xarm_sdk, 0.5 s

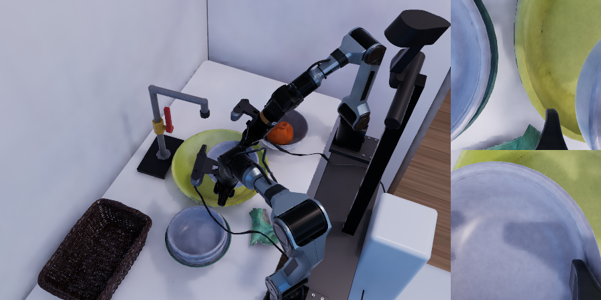R 269 -39 157, 44 25 -86, -1 -96 -28, 7. L 257 114 164, 23 -28 -93, 18 -93 33, 50. Camera -46 754 1186, 27 -57 -78, -90 -43 0
right.set_servo_cartesian([269.0, -39.3, 156.7, -161.9, -24.6, -8.5])
right.set_gripper_position(60)
left.set_servo_cartesian([256.9, 114.3, 164.4, 160.6, -9.7, 14.1])
left.set_gripper_position(424)

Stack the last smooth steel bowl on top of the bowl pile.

right.set_servo_cartesian([268.9, -39.0, 156.9, -161.8, -24.5, -8.5])
right.set_gripper_position(0)
left.set_servo_cartesian([258.7, 112.3, 155.8, 159.8, -9.5, 14.9])
left.set_gripper_position(0)
